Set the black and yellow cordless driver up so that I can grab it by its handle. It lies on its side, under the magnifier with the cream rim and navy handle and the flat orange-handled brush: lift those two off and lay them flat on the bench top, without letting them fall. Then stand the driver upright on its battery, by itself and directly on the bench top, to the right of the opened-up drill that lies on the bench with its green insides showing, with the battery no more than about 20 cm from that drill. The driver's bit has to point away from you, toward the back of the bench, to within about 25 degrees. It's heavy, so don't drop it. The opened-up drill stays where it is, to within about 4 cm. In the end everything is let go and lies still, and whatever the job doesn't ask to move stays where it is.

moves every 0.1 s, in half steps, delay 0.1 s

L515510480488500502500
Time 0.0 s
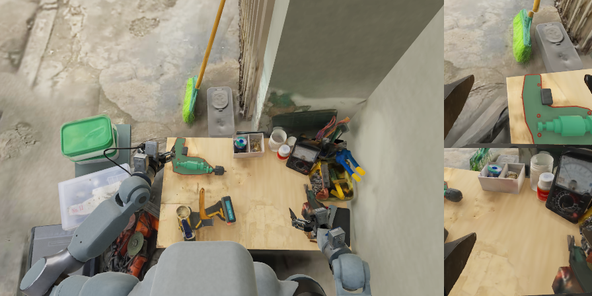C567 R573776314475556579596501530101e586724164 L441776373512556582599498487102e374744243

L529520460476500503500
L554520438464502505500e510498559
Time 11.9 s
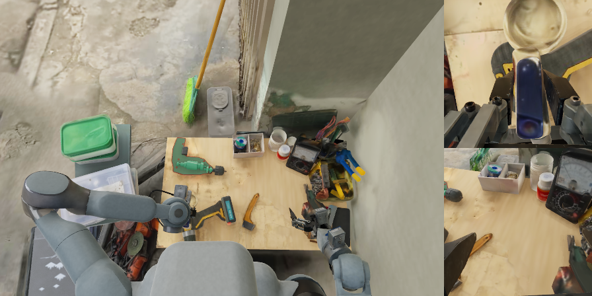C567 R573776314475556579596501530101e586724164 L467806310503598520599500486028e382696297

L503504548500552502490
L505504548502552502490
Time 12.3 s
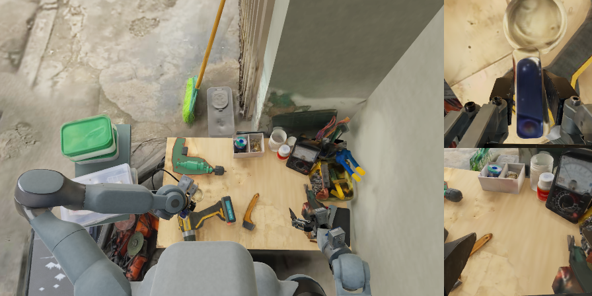C567 R573776314475556579596501530101e586724164 L469807319511598517585500448028e381690297

L504508544500552500490
L502510542502552502490
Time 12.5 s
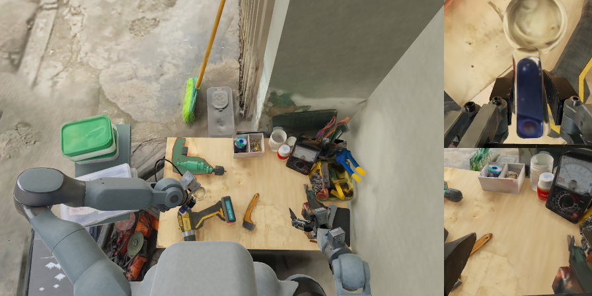C567 R573776314475556579596501530101e586724164 L470808322515598514573499432028e382689297

L501512538502552502490e532460526
L505514534500552500490e545450534
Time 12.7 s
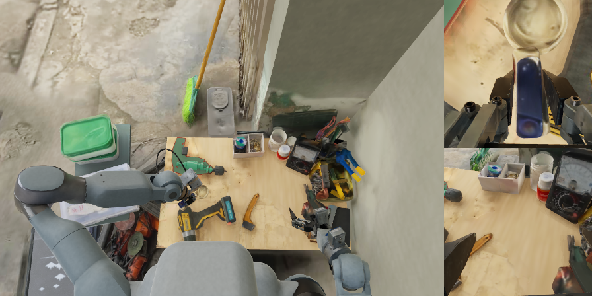C567 R573776314475556579596501530101e586724164 L471809326517598512558499419028e383686299

L497516539502552502490
L499540549503538504490
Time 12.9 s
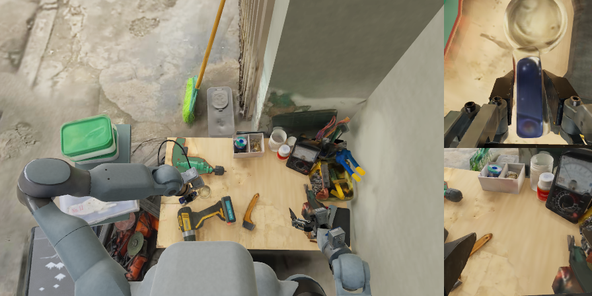C567 R573776314475556579596501530101e586724164 L472810328520598508541499409028e388682302

L505562554500526502490e576496550
L504574544500512502490e573510546
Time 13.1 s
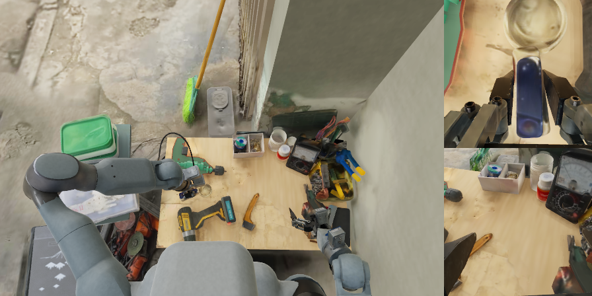C567 R573776314475556579596501530101e586724164 L473815333521598506529500404028e393681306

L493576535
L496558517
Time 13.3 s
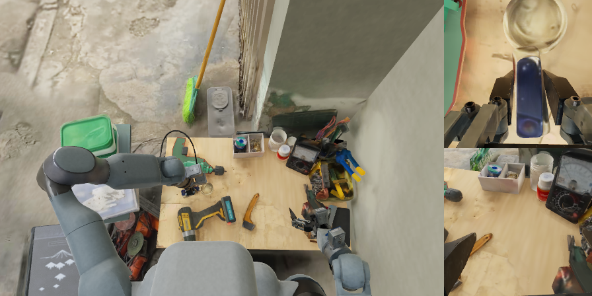C567 R573776314475556579596501530101e586724164 L473822337520598505525500403028e400682310

L499540506
L501518504500500500522e522498511
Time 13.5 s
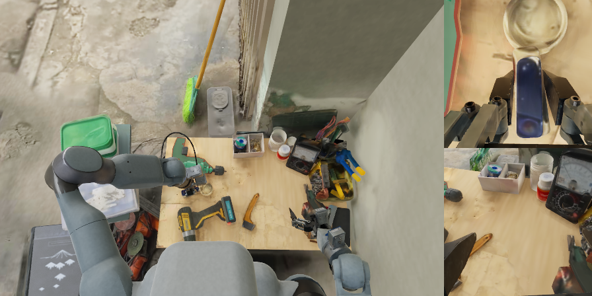C567 R573776314475556579596501530101e586724164 L472827338520598505525500403028e402685312

L500506502500500500522e517490508
L501498504502500500520
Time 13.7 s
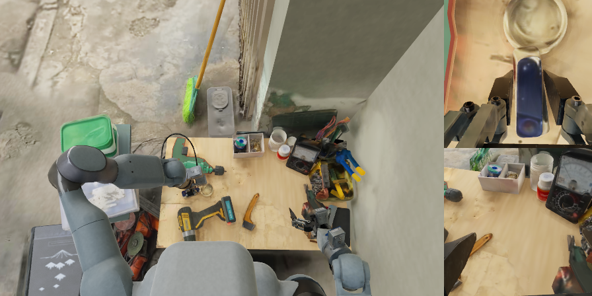C567 R573776314475556579596501530101e586724164 L472829337520598505525500403036e403686312

L501498504502500500507
hold
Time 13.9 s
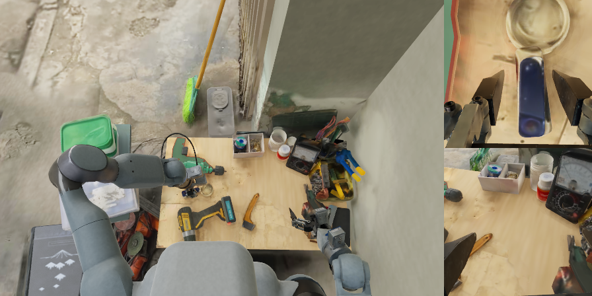C567 R573776314475556579596501530101e586724164 L472829338520598506525500403048e404685313

hold
hold
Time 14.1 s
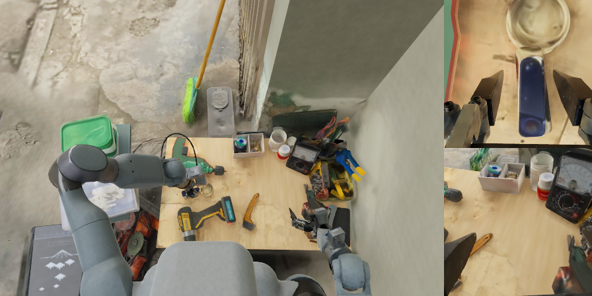C567 R573776314475556579596501530101e586724164 L472829338520598506525500403049e404685313

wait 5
L500470498
L499440496
L502402484
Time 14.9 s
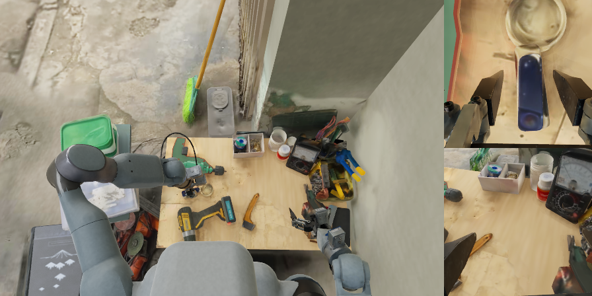C567 R573776314475556579596501530101e586724164 L472825338519598506525501403049e403682312

L504380467e481396468
L509392430502504486513e457408449
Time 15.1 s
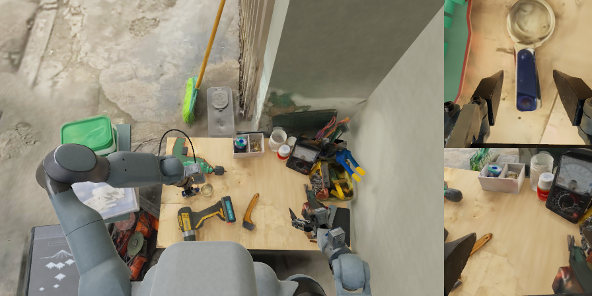C567 R573776314475556579596501530101e586724164 L472815336520598506526500403049e400675309

L504418398505508477513
L504478366502508473524
